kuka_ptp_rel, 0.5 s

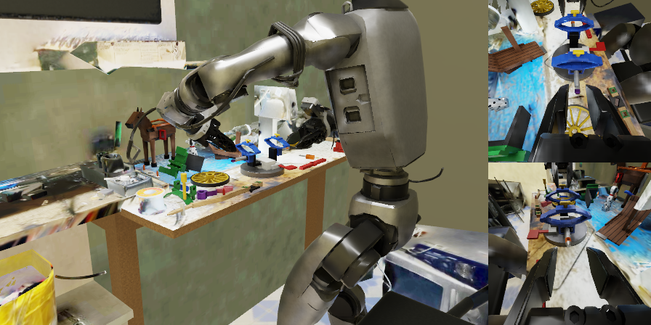R joints -41 -61 89 15 55 -48 29, 208 -77 53, 22 93 -30, 97 -24 -1, 37. L joints -52 68 -61 24 -41 -21 -72, 241 128 76, -17 -78 -60, -98 20 1, 21. Camera -363 749 302, 64 -71 -29, -74 -67 0

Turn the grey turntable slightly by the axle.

R: PTP_REL {A1 1.28, A2 -1.75, A3 -0.01, A4 -0.60, A5 0.70, A6 -0.88, A7 -0.77}
R: GRIP(37.2)
L: PTP_REL {A1 -0.70, A2 2.57, A3 -0.65, A4 -5.51, A5 1.71, A6 4.03, A7 3.42}
L: GRIP(22.3)
